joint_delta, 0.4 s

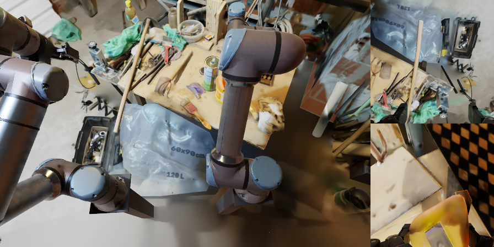R joints 80 -53 86 -130 -98 -134, 723 -336 58, 9 -14 -99, -83 -56 0, 80. L joints 73 -126 112 -102 -82 -15, 372 371 426, 47 1 -88, 0 100 1, 88. Camera -177 -30 962, 47 -1 -89, -5 -100 -2

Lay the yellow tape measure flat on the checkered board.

R402450553502450703460
